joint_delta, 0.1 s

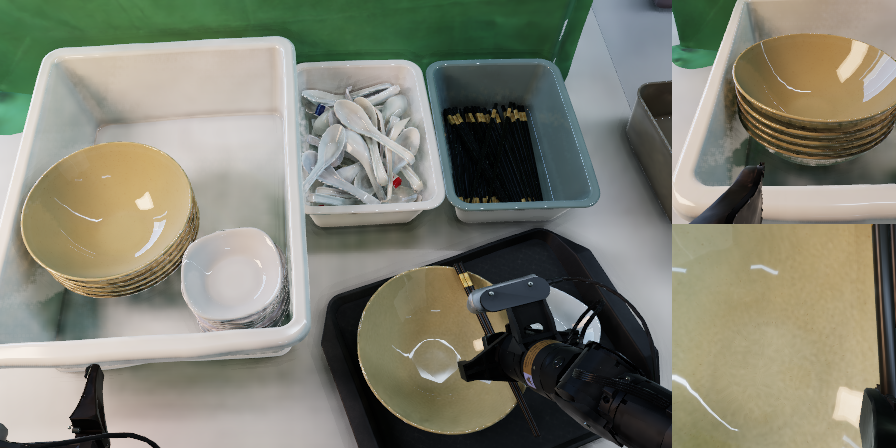R joints 31 71 -28 -21 25 35, 240 -190 90, 47 12 -87, 26 -97 0, 10. L joints 4 2 -18 0 37 3, 162 304 236, 96 5 -27, 4 -100 -3, 99. Camera 9 17 778, 52 -1 -86, -2 -100 0

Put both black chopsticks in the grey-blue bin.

R498475471537549458490 L500500500500500499500
